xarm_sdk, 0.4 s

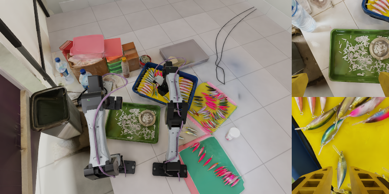R 468 -99 116, 7 9 -99, 76 -65 -1, 23. L 267 199 308, 45 2 -89, 1 -100 -1, 94. Camera -84 -6 994, 50 2 -87, 6 -100 1
right.set_servo_cartesian([467.6, -98.8, 115.7, -179.7, -6.9, 49.6])
right.set_gripper_position(208)
left.set_servo_cartesian([267.0, 199.2, 308.0, -179.1, -26.9, 0.4])
left.set_gripper_position(849)

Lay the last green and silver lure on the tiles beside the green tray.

right.set_servo_cartesian([466.7, -100.8, 96.3, -179.7, -6.8, 49.6])
right.set_gripper_position(214)
left.set_servo_cartesian([267.0, 199.2, 308.1, -179.1, -27.0, 0.4])
left.set_gripper_position(850)
